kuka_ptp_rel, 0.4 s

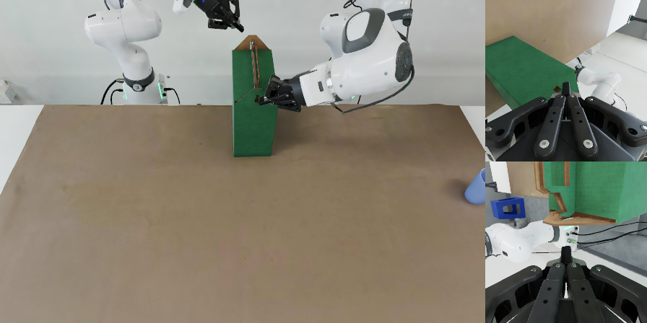R joints 12 -70 32 -156 72 108 19, 132 -9 306, 0 71 -70, 1 -70 -71, 1. L joints -7 0 -16 -109 -51 96 2, 434 46 291, -36 -69 -63, 0 -67 74, 0. Camera 1045 -31 878, -58 3 -81, 2 100 2

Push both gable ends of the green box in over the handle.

R: PTP_REL {A1 -0.37, A2 3.08, A3 3.33, A4 0.41, A5 3.25, A6 3.05, A7 -1.84}
R: GRIP(0.2)
L: PTP_REL {A1 0.05, A2 0.04, A3 0.10, A4 0.14, A5 0.07, A6 -0.14, A7 -0.01}
L: GRIP(0.1)
